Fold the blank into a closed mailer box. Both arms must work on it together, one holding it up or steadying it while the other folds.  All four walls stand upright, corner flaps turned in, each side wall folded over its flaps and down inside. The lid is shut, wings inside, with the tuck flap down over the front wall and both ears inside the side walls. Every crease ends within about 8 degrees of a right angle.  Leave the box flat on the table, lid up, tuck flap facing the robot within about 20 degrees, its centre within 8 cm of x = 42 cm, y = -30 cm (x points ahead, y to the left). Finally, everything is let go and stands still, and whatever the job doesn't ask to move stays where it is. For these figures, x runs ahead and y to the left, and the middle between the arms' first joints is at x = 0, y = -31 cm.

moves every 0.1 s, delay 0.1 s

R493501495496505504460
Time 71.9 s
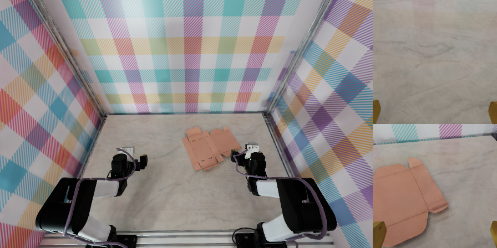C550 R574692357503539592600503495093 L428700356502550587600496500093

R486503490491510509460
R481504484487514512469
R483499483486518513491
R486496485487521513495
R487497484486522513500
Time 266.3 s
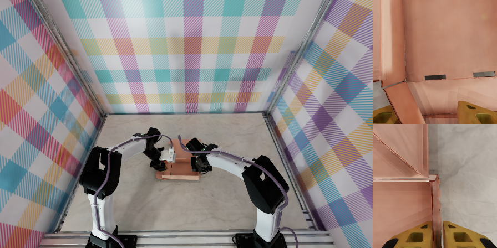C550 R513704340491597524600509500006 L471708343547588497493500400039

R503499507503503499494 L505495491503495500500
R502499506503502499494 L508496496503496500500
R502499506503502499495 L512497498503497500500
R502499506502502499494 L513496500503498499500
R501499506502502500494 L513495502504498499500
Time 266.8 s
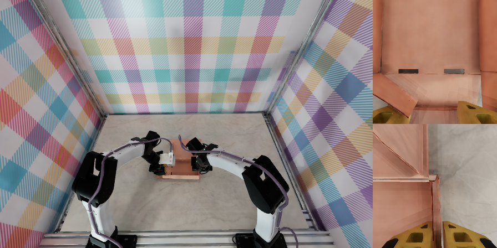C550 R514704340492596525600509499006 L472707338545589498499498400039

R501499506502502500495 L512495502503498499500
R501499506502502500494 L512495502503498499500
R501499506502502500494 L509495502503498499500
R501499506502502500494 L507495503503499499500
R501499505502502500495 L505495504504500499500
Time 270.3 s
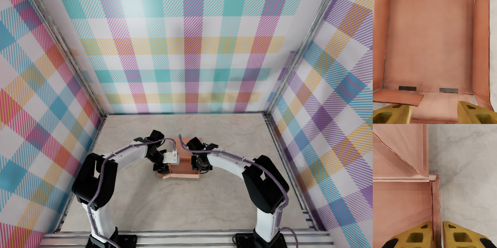C550 R514704342492596527600509498006 L477704339546589503501503400039

L492501498494499502500
L484491496492499503500
L484477499494500502500
L486467500496500501500
L489473501499500501500
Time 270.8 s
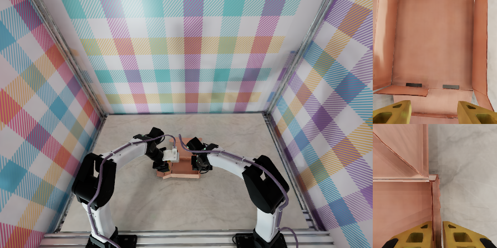C550 R514704342492596527600509498006 L476700341546589502502501400039

L493481501500501500500
L491491489500502503510
L489497477499502505510
L488498467499503506506
L488500462499503507500
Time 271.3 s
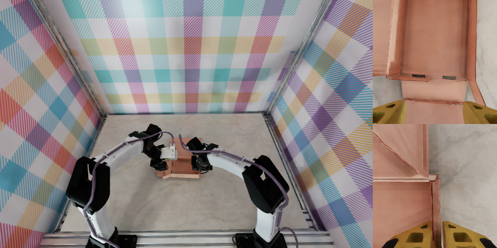C550 R514704342492596527600509498006 L474694339545589504502504400048

L493510468499503506500
L495520475499503506500
L495520486499502505500
L498520496
L500518502
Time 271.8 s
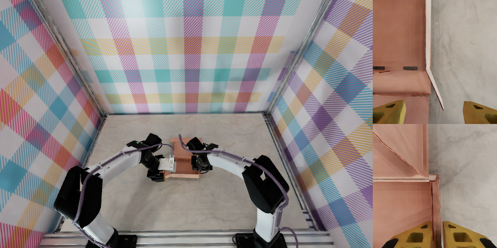C550 R514704342492596527600509498006 L472697327539592501497502400049

L501518502
L500519500
L499518499498500501500
L498519498497499501500
L498520497496499502500
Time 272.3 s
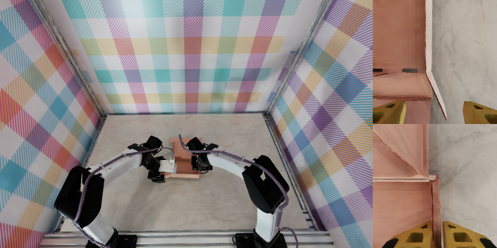C550 R514704342492596527600509498006 L472700327540592503497505400049

L497521496496499502500
L497522495495500502500
L497520495495500502500
L498517496495500502500
L498515497496500502500
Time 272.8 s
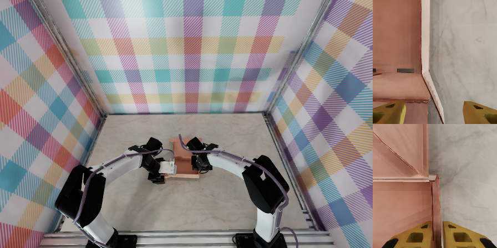C550 R514704342492596527600509498006 L472702327539592503497505400049

L498515497496500502500
L498514497496500502500
L498515496495500502500
L497515496495500502500
L497515496495500502500
L498514496496500502500
L498514496495500502500
L498514496495500502500
L498514496495500502500
L498514496496500502500
L498514496496500502500
L498512497496500502500
L498509498497500501500
L498509498497500501500
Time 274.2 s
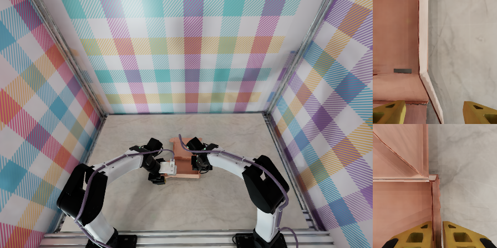C550 R514704342492596527600509498006 L472704327539592502497503400049

L498508498
L498508498
L498508498
L498508498
L498508498
L499507498
L499504499
L500502499
hold
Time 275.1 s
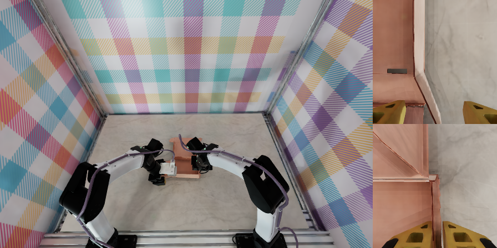C550 R514704342492596527600509498006 L471706326538593500497501400049

hold
L500501505499500499486
L500502511499500498486
L501502517499500497492
L502497524501500495500
L503493528502500494500
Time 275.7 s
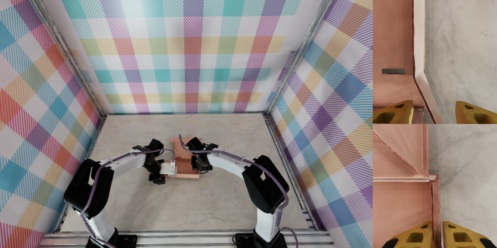C550 R514704342492596527600509498006 L471709327537593498497499400036

L505492527502501493500
L507492526501502493500
L508492524501502493500
L510491521501501494500
L511491515500501494500
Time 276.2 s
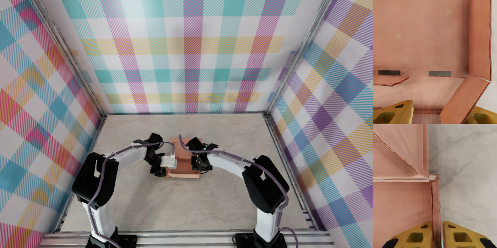C550 R514704342492596527600509498006 L472709337541591500498501400036

L511491512500501495500
L509492508499501495500
L510492505499501496500
L511492502498501496500
L513492502498501496500
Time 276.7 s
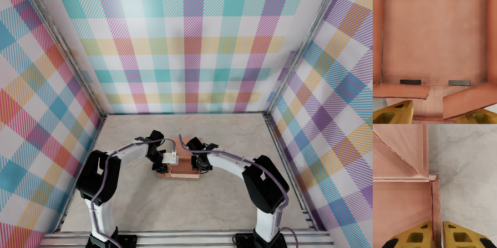C550 R514704342492596527600509498006 L474708341543590502498503400036

L514492502498501496500
L513492500498500496500
L511493499498500496500
L509493498498500497500
L508493499498500497500
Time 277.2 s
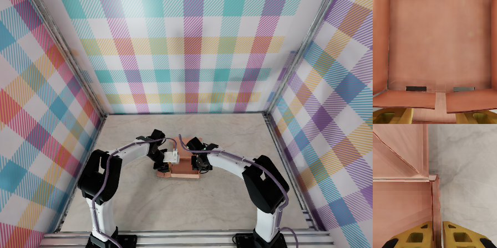C550 R514704342492596527600509498006 L476708342544590502498503400036

L508493499498500497500
L508493499498501497500
L507493499498501497500
L508493499498501497500
L507493499498501497500
L507493499498501497500
L507494499498501497500
L507494499498501497500
L507494499498501497500
L508494499498501497500
L507493499498501497500
L506494498
L505496496
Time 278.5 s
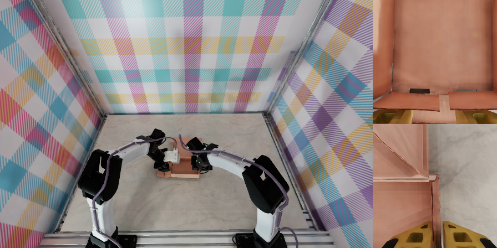C550 R514704342492596527600509498006 L476707343545589502498503400036

L505496496
L504496496
L504496496
L504496496
L504496496
L504496496
L504496497
L503498498
L501499498
hold
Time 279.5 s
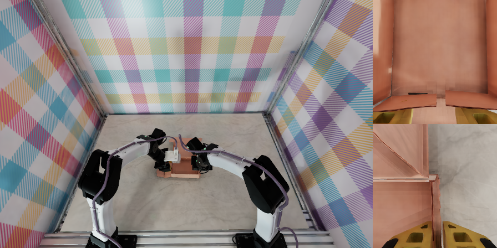C550 R514704342492596527600509498006 L478706342546589501497502400036

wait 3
L492492496498499501500
L483483492496499501500
R500500501 L484472496498500501500
L488460502501500499500
R500503501501500498495 L490462509502494496500
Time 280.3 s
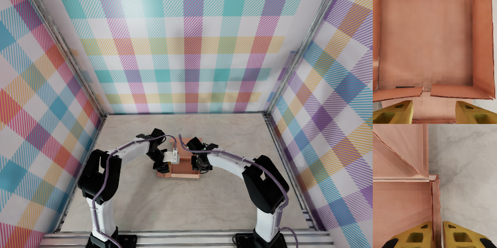C550 R514704342492596527600509498006 L476704340544590495497496400036

R500506501501500497495 L491470509501488494500
R500510501501500496495 L489480506498482494500
R500511501501501495495 L488486505495479494500
R499511501501501495495 L488490503494477494500
R497511501501500496495 L488491505494477494500
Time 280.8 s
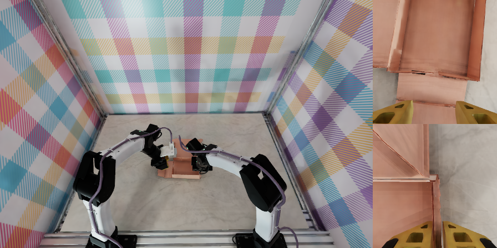C550 R515707342496596526600505497006 L474698342548587497512490401036

R496508501501500497494 L489491506495476494500
R496507500 L490490509496476494500
R497507499 L490490509497476494500
R498507499 L490489510497476494500
R498507498 L490490510497475493500
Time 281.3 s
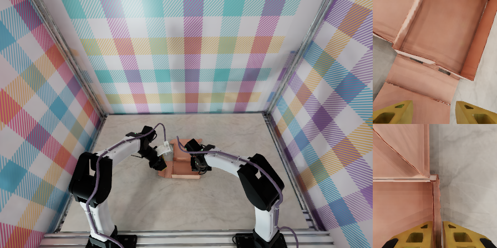C550 R514707342498596528600503498006 L470699341551586498537476410036

R498507498 L490490510497475493500
R498507498 L490491510497475494500
R498507499 L490490511497476494500
R498507498 L490490511498476494500
R498507498 L489491511498476494500
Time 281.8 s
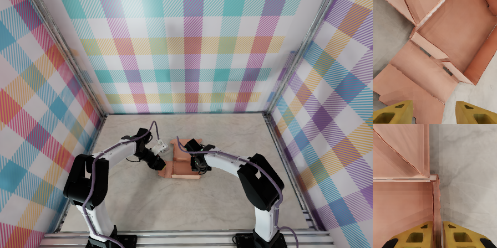C550 R514707342498596528600503498006 L468700342554584503559464428036

R498507499 L489491511498476494500
R498507498 L489491512498475494500
R498507498 L489491511498475494500
R498507498 L489491511498475494500
R498507498 L489491512498475494500
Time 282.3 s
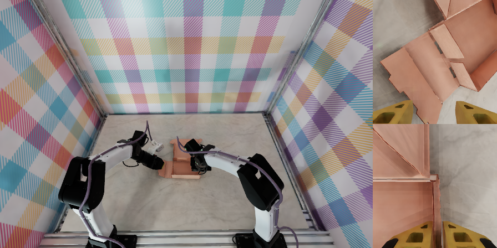C550 R514707342498596528600503498006 L464702342555583508575455452036

R498507499 L489491513498475494500
R498507498 L488491512498475494500
R498507498 L488491512498476494500
R498507499 L488491510498476495500
R498507499 L489492509498477495500
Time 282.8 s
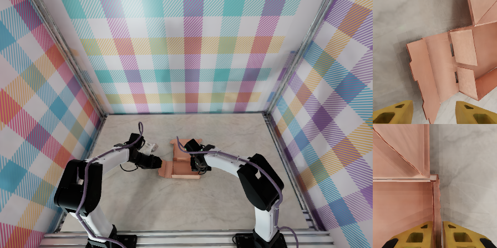C550 R514707342498596528600503498006 L461703342556582513583447480036

R498507498 L490491508500482496500
R498507498 L491490510503487497500
R498507498 L493489511506492499500
R498507498 L494490511507495499500
R498507498 L494490510508496500500
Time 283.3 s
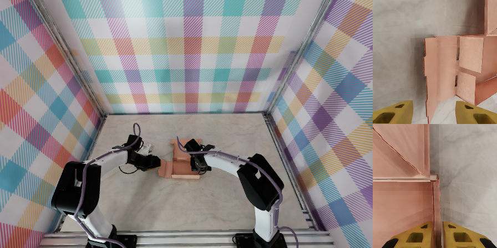C550 R514707342498596528600503498006 L460704342556582515583444498036

R498506499 L494490509508497500500
R498507498 L494490509508497500500
R498507498 L494490509508498500500
R498507499 L494490509508498500500
R498507499 L494490509509498500500
R498507498 L494490509508498500500
R498507498 L494490509508498500500
R498507499 L494490509508498500500
R498507498 L494490509508498500500
R498507498 L494490509508498500500
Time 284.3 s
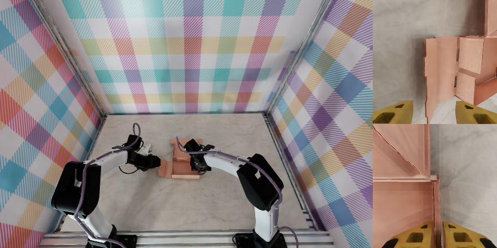C550 R514707342499596528600502498006 L460703342556582516583444500036

R498507498 L494491508508498500500
R498506499 L496495506506499500500
R498507498 L497499504503499501500
R498507498 L498501503
R498507498 L498502502
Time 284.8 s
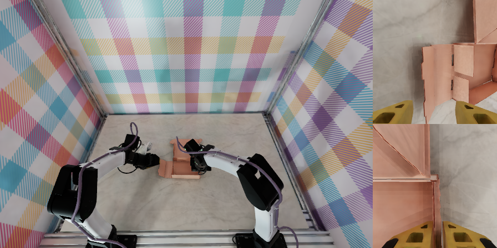C550 R514707342499596528600502498006 L459701344556580521582443497036

R498507498 L498502502
R498507498 L498502502
R498507498 L498502502
R498507498 L498502502
R498507498 L498502501
R498507498 L498502501
R498507499 L498502500
R498507498 L498502500
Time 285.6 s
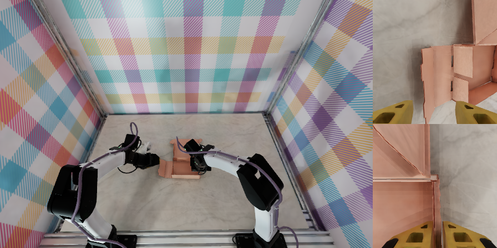C550 R514707342499596528600502498006 L459700344556580522582443497036

R498507498 L499510504502498503494
R498507498 L500517509504497505494
R498506498 L505522508503497506500
R498507498 L509523507502497507500
R498507498 L511523503500498506500
R498507498 L511522499498498505500
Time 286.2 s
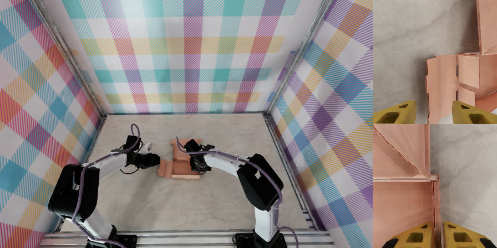C550 R514707342499596528600502498006 L459703346553580527584445497030

R498507498 L509519498497498504500
R498507498 L509516497497498504500
R499507498 L509516496496499504500
R498507498 L509516495496499504500
R498507499 L509517495496499504500
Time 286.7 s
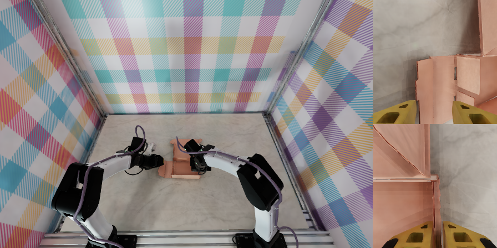C550 R514707342499596528600502498006 L464705346551581528585447498030

R498507498 L507516496496500503500
R498507498 L505515496496500503500
R498507498 L505515496497501502500
R498507498 L506514496497501502500
R498507498 L506513496497501502500
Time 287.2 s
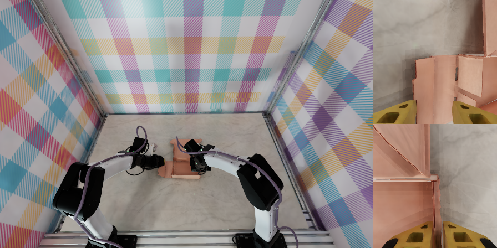C550 R514707342499596528600502498006 L464706346549582528586448500030

R499507498 L506514496497501502500
R498507498 L506513496497502502500
R498506498 L506513496497502502500
R498506498 L506513496497502502500
R498506498 L506513496497502502500
R498507498 L506513496497502502500
R498507498 L506513496497502502500
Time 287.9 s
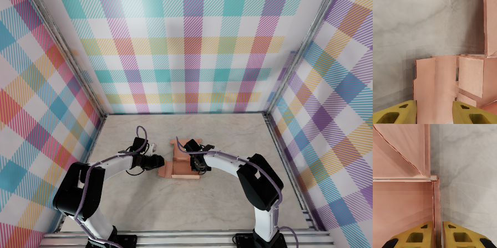C550 R514707342499596528600502498006 L464706346549583528586449501030

R498507498 L507510496498502501500
R499507498 L506504498
R499507498 L500498502
R498507498 L498497504
R498507498 L497498503
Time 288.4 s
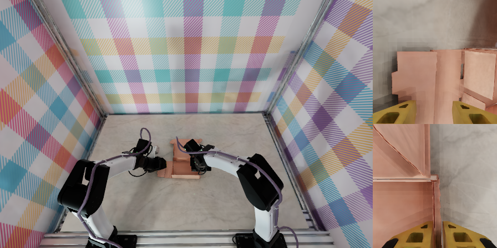C550 R514707342499596528600502498006 L466710344548584524587450500030

R498507498 L497498502
R498507498 L497498502
R498507498 L497498502
R498507498 L497498502
R498507498 L497498502
R498506499 L497498502
R498507498 L497498502
R498507498 L497498502
R498507498 L498498502
R498507498 L499498501500500500469
R498507498 L499498501500500500469
R499507498 L499498501500500500488
R499507498 L499498501
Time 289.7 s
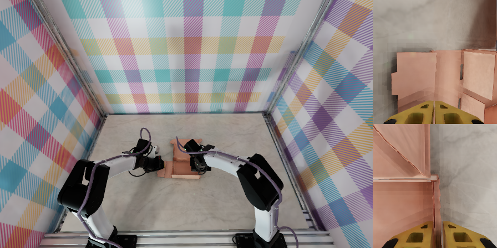C550 R514707342499596528600502498006 L466710344548584524587450500000

R498507498 L499498501
R498507498 L499498501
R498507498 L498499499
R499507498 L497501498499499501500
R499507498 L496496496498499504500
R498507498 L495490495497499508500
R498507498 L497485495497499512500
R498506498 L499478499499498515500
R498507498 L503476498501499516500
R498507498 L504477497501499517500
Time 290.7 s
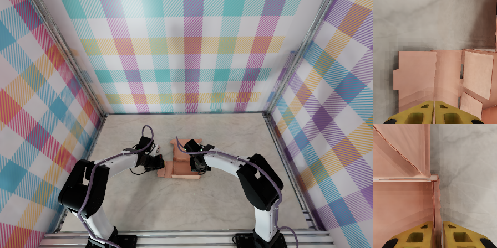C550 R514707342499596528600502498006 L467707344541588523591458501000

R498506498 L503480497501498517500
R498507498 L503482497501498517500
R499507498 L504485497500498517500
R498506498 L503488497500498516500
R498507498 L501493497499498514500
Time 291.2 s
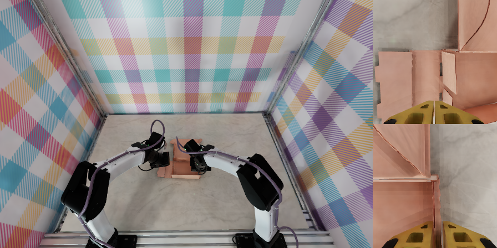C550 R514707342499596528600502498006 L473700345528593525596472498000

R498507498 L498501496498497512500
R499507498 L497506495497497510500
R499507498 L499505496497498509500
R498507498 L502502498498499507500
R498507498 L503500499499499506500
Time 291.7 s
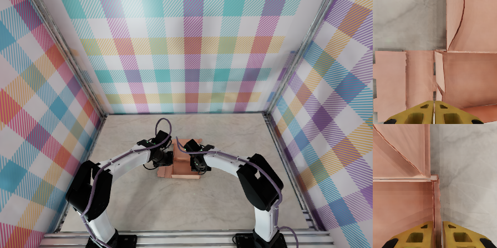C550 R514707342499596528600502498006 L475698345521594525598479499000

R499507498 L502501498499499506500
R499507498 L499503497499499506500
R498507498 L497503498499499506500
R498507498 L496503498499499505500
R499507498 L496503498499499505500
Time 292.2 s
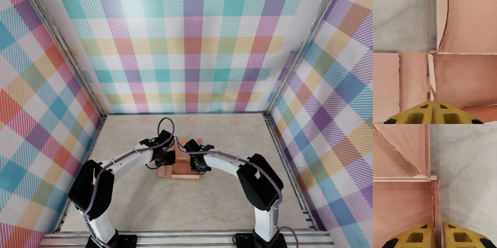C550 R514707342499596528600502498006 L477698345520594526598480498000

R498507498 L496503498499499505500
R498507498 L496503498499499505500
R499507498 L496503498499499505500
R499506498 L496503498499499505500
R499507498 L496503498499500505500
R499507498 L497503498499500504500
R498506498 L497502499499500503500
R498507498 L498501499
